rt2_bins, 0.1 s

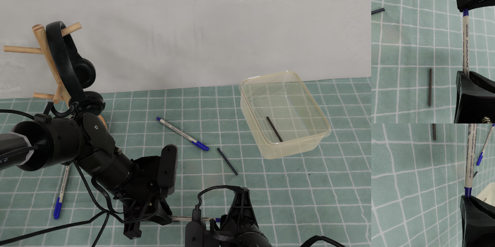R 221 -22 98, 60 9 -79, 80 -7 60, 0. L 231 93 102, -21 -48 -85, -98 8 20, 8. Camera 35 38 641, 60 2 -80, -1 -100 -4

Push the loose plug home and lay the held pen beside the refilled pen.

0 128 126 128 128 128 128 255 128 128 128 128 128 128 255
